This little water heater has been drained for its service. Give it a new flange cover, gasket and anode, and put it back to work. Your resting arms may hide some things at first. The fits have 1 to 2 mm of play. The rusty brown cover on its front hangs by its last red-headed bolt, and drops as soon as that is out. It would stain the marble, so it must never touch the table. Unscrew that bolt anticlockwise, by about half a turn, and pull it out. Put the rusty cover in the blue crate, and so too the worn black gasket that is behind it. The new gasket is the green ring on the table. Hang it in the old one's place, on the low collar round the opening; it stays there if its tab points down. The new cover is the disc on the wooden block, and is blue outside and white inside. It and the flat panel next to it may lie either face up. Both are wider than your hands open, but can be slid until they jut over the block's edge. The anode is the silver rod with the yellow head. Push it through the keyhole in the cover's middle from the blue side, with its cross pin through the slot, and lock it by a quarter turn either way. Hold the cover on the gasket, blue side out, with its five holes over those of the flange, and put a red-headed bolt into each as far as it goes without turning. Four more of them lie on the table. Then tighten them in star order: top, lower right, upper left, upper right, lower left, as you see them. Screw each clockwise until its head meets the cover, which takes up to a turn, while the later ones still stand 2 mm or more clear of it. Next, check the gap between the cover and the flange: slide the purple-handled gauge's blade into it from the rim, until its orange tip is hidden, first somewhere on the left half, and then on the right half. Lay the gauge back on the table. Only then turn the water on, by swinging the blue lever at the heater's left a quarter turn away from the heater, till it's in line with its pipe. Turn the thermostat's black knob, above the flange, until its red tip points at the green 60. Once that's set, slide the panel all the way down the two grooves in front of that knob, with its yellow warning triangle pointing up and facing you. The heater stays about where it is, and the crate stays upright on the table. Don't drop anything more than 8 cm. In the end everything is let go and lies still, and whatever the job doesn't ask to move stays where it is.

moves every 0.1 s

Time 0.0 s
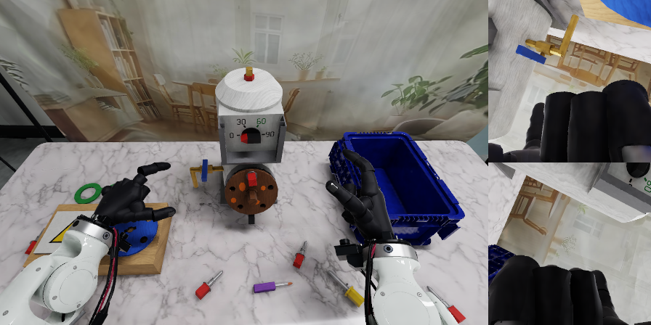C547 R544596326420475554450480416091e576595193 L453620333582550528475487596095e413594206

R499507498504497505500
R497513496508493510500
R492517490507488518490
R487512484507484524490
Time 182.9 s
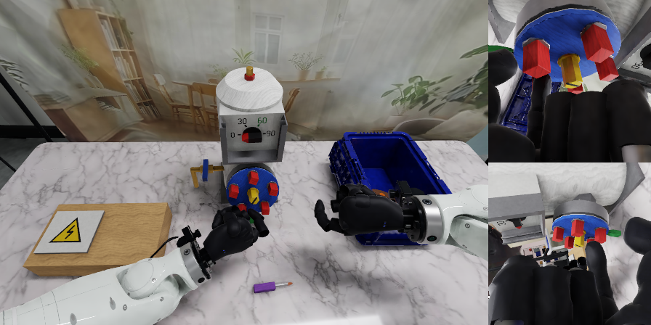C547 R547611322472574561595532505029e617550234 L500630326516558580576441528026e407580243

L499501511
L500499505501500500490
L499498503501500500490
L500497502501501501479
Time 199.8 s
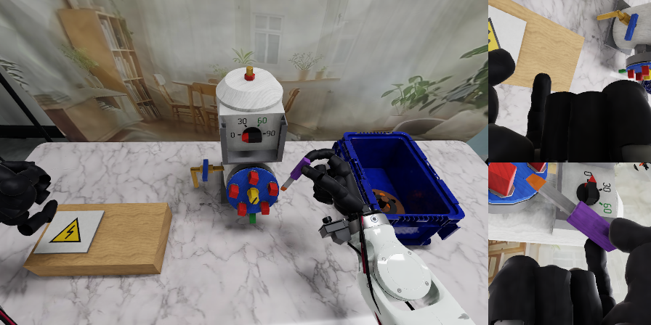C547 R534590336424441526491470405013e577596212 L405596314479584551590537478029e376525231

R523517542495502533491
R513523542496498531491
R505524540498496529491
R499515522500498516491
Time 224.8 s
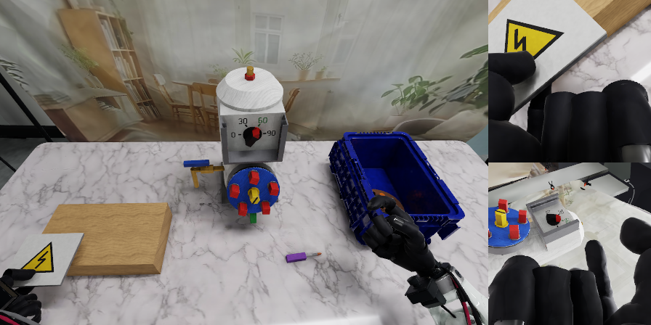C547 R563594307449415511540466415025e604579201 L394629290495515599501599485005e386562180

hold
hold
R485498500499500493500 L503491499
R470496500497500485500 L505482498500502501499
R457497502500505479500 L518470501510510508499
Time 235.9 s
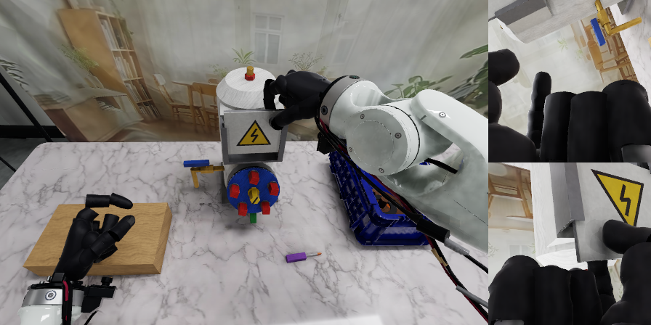C547 R513571347429570509497510401005e601563250 L448598309586475546458519589024e387572199

R500508500
R499508500
R499508500
R499504500
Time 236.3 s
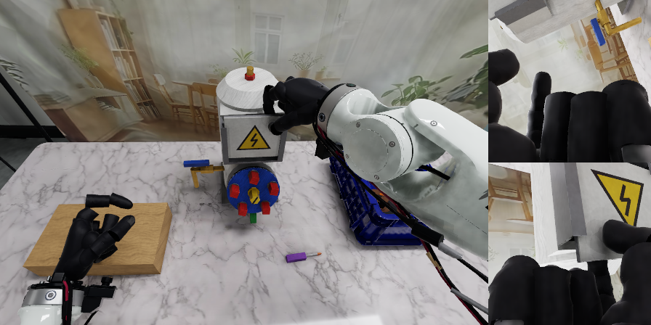C547 R513574347429570509496510401005e601564249 L448598309586475546458519589024e387572199

hold
hold
hold
R499500499500500500514
R500500499500500500511
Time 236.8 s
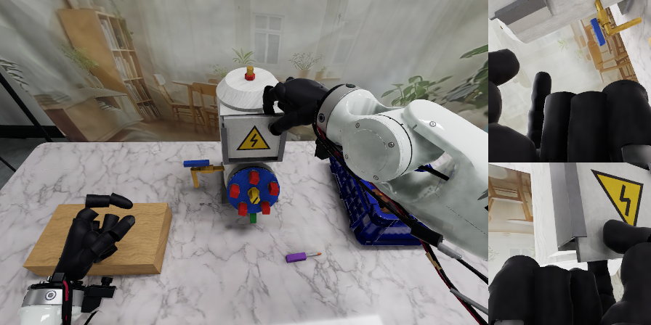C547 R513574347429570509496510401008e601564249 L448598309586475546458519589024e387572199

R500500499500500500505
hold
R500492498
R500483498
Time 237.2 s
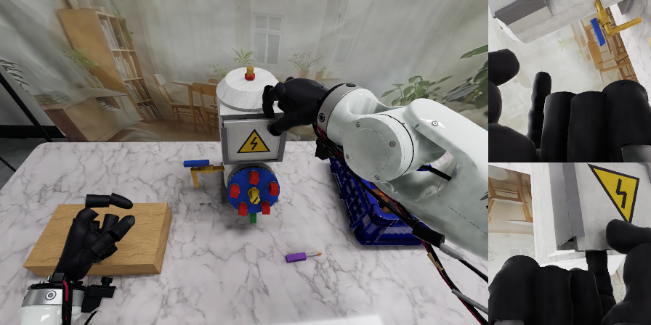C547 R513573346430570509496509400010e601564249 L448598309586475546458519589024e387572199

R500475499502500501500
R500472499
R503475499
R505475500
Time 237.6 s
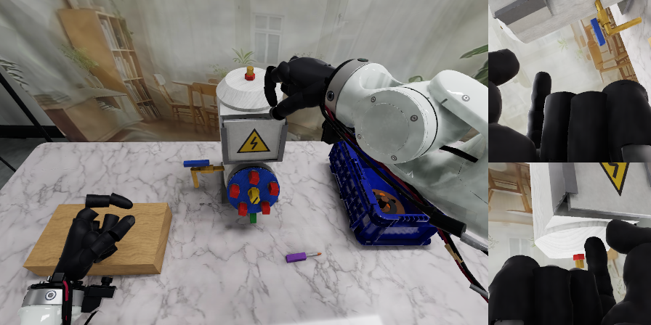C547 R513563346429570510497511401010e603560250 L448598309586475546458519589024e387572199

R524476494500501499509
R542476488500502499509
R552487485500502499509
R552500481499501499506
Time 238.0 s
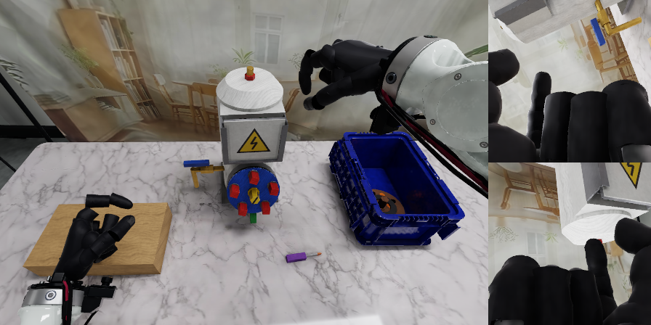C547 R528556342430570511495510401019e611555243 L448598309586475546458519589024e387572199

R549504481
R545502483500499500500
R528499487
R515498492500499501500
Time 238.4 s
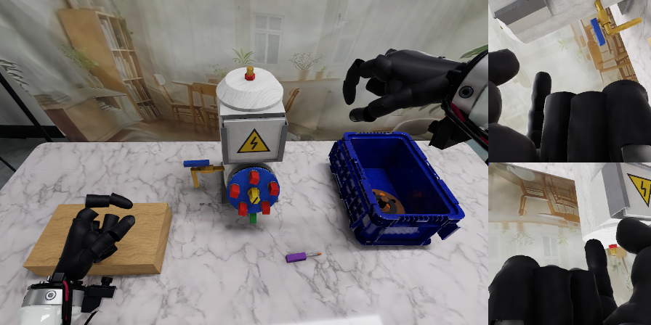C547 R545557335430571510495509401021e620547228 L448598309586475546458519589024e387572199

R503497495
R502500499
hold
hold
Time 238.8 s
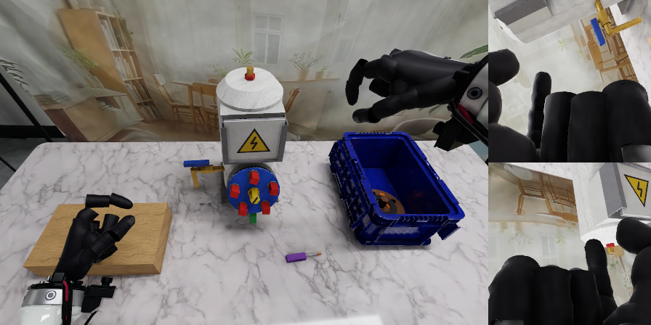C547 R546557334429570509496510401021e621546226 L448598309586475546458519589024e387572199

hold
hold
hold
hold
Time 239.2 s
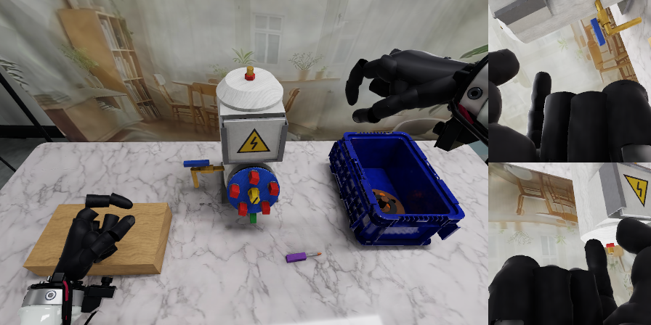C547 R546557334429570509497510401021e621546226 L448598309586475546458519589024e387572199

hold
hold
hold
hold
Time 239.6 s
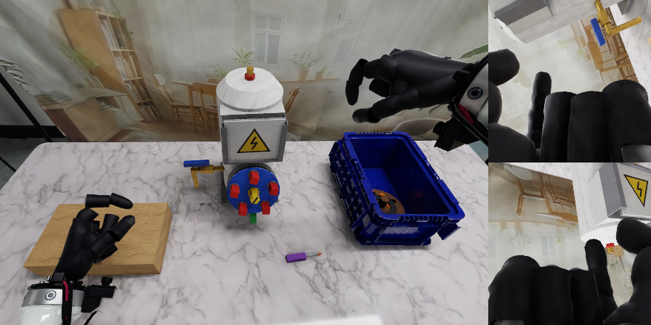C547 R546557334429570509497510401021e621546226 L448598309586475546458519589024e387572199

hold
hold
hold
hold
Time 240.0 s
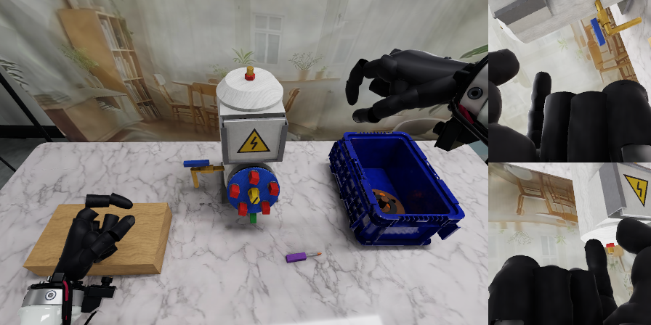C547 R546557334429570509497510401021e621546226 L448598309586475546458519589024e387572199

done
